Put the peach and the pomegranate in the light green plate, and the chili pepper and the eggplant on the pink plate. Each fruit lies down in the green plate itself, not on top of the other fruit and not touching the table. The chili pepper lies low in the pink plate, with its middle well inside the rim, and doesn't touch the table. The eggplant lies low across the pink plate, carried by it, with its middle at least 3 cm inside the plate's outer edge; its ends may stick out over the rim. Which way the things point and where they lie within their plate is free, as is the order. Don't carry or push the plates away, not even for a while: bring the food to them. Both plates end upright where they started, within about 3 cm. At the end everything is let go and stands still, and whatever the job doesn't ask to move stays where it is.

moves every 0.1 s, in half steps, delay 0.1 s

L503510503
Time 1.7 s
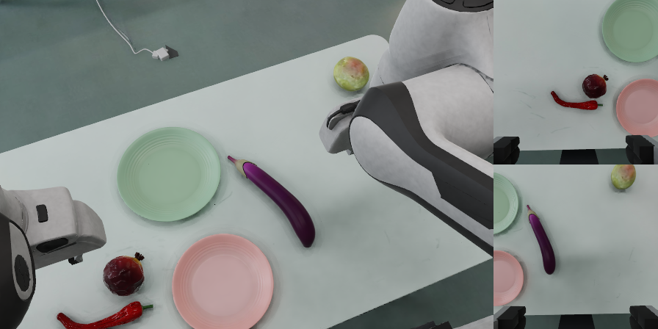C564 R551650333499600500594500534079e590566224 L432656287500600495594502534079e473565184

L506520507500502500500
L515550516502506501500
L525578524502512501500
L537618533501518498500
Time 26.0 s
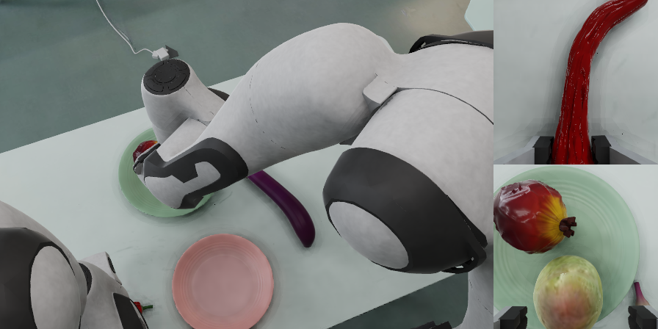C564 R475706352501600501577499564076e542578293 L442728280501600499463502593027e447575259

R671410472 L499474497501500503487
R679420467 L508438495492502499494
R680426465 L517402496482502496494
R678430465 L561370502478514496494
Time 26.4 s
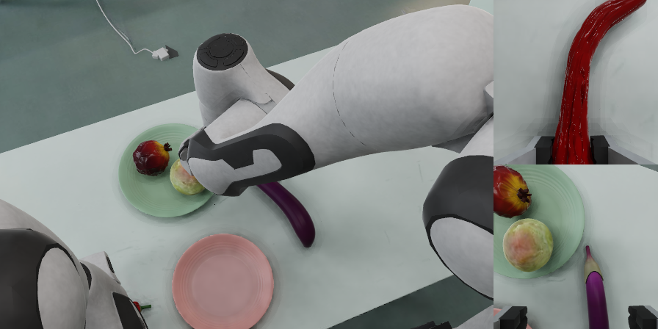C564 R498692352502600501577498564076e557567283 L441727280500600496463503593026e449573256

R677432466 L607348511479522494504e543404262
R675436466498498506500 L659358509487532495500e518422272
R674438465498498506500 L690374501494536498500e500444301
R673440467498498506500 L701414495507540498500
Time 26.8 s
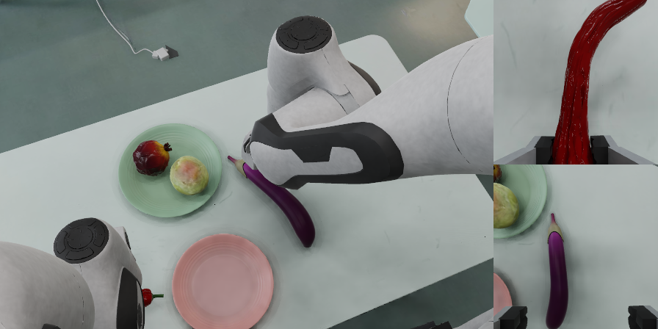C564 R525682349503600500577497564076e571560269 L453712285500599487475512596026e460563238

R670440468500496506500 L694452490516540497500
R670442470502496505500 L676496487518538498500
R670444470502494505500 L663528493518536496500
R663450472502494505500 L622550495512528496500
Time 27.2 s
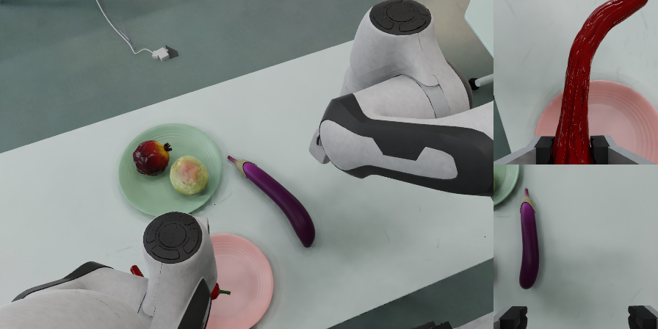C564 R551673347503600499578498563076e583559253 L482704287500600496498504600026e464560227

R655452473502494507500 L585566496504520500500
R624464476502494507500 L544564502501512503500
R595472480500494504500 L521554508499508502500
R561484485500494504500 L508536507
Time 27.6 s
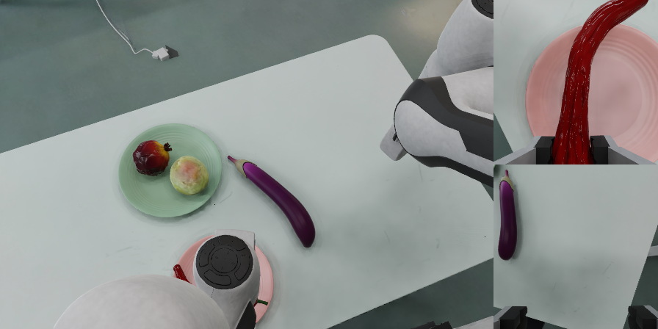C564 R575666344502600500578498563076e590561239 L495712285501600500509500600026e474563236

R538492489500494504500 L503520508
R519500494500494504500 L502506507
R508506497499494504500 L500500506
R501508496499494504500 L500496504
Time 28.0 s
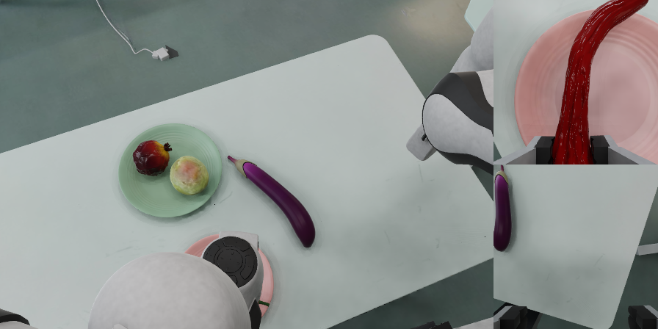C564 R582663343502600500578498563076e591563234 L496715286500600500510500599026e478566241

R499508497499496504500 L501498503
R499508497
R499508497
R498508499
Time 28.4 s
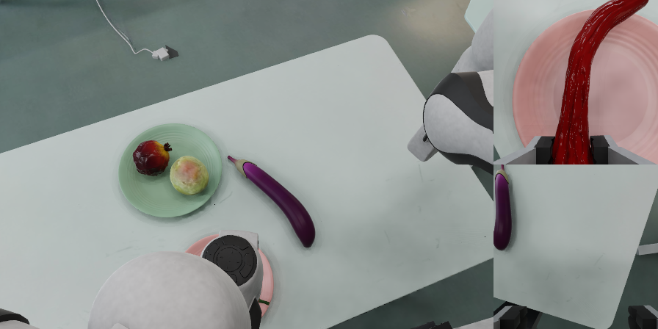C564 R582663343502600500577499563076e591563234 L496715286500600500510500599026e478566241

R497506501
R495502502
R492502503
R492500503
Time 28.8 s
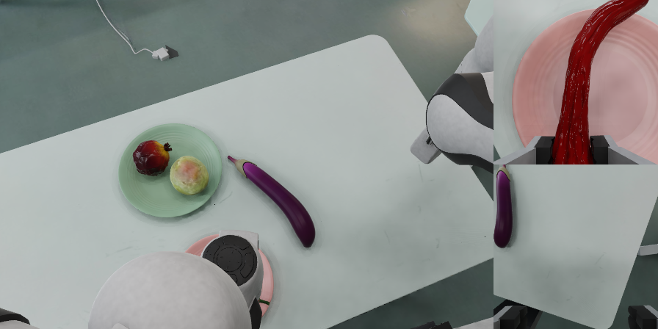C564 R583664342501600499577500564076e591563234 L496715286501600500510500599026e478566241

R494500504
R496500505
R497500503
hold
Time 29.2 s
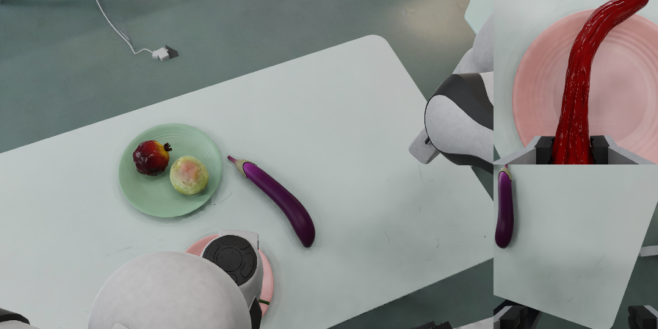C564 R582664342501600500576500565076e592563234 L496715287501600500510500599026e478566241

hold
hold
hold
L501510503
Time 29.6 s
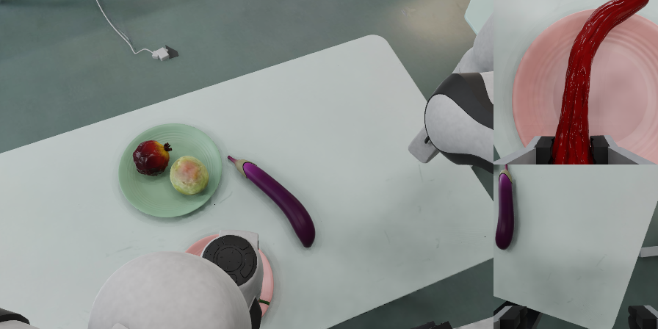C564 R582664343500600500576500565076e592563234 L496715287501600500510500599026e478566242

L503522503
L502534505
L500546504
L499550504
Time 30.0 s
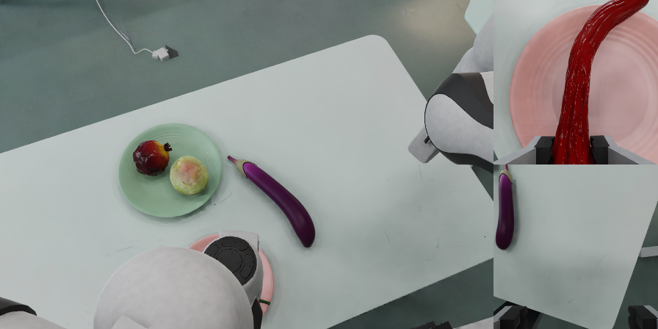C564 R582664343500600500576500564076e592563234 L496717287501600500510500599026e478567243

L499548502
L501540503
L503530503
L502520505499500502518
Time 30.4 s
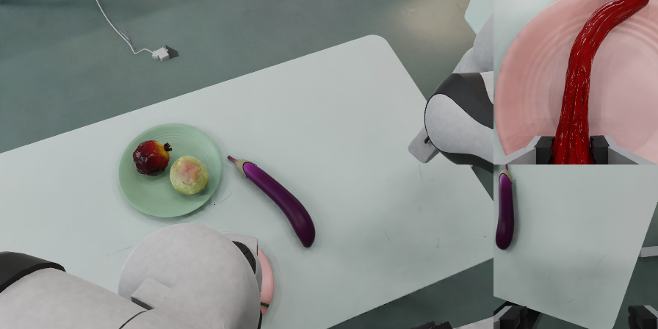C564 R582664343500600500576500564076e592563234 L496722286501600500510500599026e480570250

L502514505499500502518
L501510503499500502514
L499510502
L499494497
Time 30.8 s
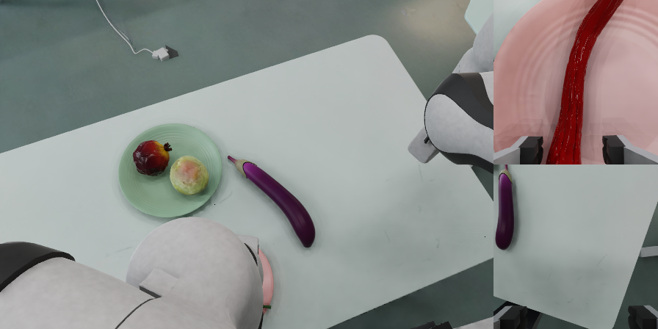C564 R582664343500600500576500564076e592563234 L496723287501600500510500599044e481571251

L497478497
L502442505
L506406513
L528382549500514500517
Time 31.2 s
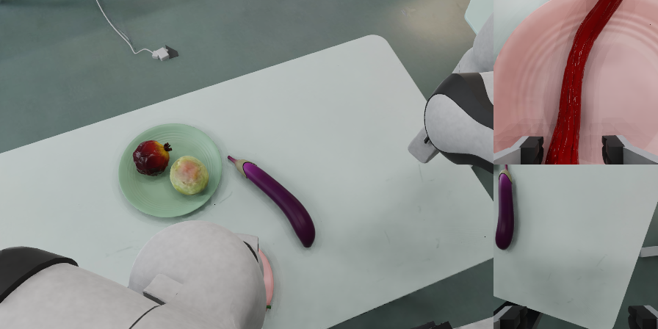C564 R582664343500600500576500564076e592563234 L496721288499600500511500599044e481570249

L550372583499528497517
L565388612499544497511
L566412632498558499500
L566446642499568504500
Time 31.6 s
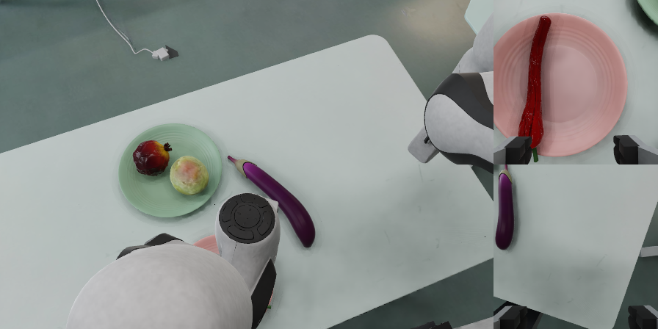C564 R582664343500600500577500564076e592563234 L504705301502600501526498597061e476564238

L563472650498572506500
L560504653497570507500
L560528653495570509500
L548550627495556509500
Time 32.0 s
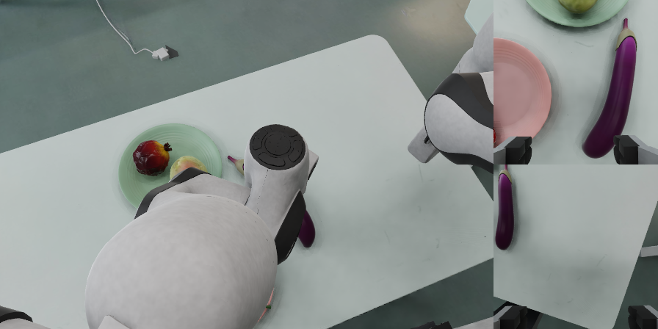C564 R582664343500600500577500564076e592563234 L514698322503600503558496582061e480567244

L538560602493542506500
L523560564493526506500
L510550540494516504500
L502530522497508503500
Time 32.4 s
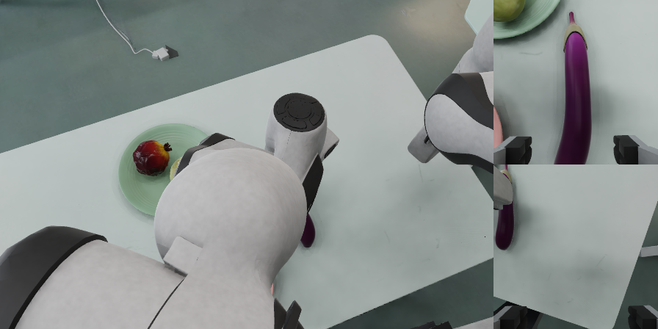C564 R582664343500600500577500564076e592563234 L520706336501600501573498568061e486575256

L500510513
L496498509
L497492507
L495494507
